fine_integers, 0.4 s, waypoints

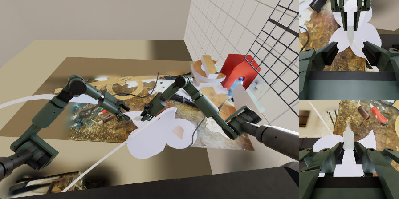R 557 -16 143, 0 57 -82, 100 -1 0, 22. L 558 73 185, 0 -57 -82, -100 0 -1, 56. Base. Head -6 49. Camera 107 -7 821, 66 -7 -75, -10 -99 1
55688,-1563,14299,-18832,-18699,-5829,2159,55771,7251,18499,18721,-18817,5920,5604,0,0,0,-981,8505

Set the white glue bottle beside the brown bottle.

55617,-1480,14297,-18832,-18699,-5829,0,55338,3342,15171,18714,-18706,5963,5704,0,0,0,-979,8494
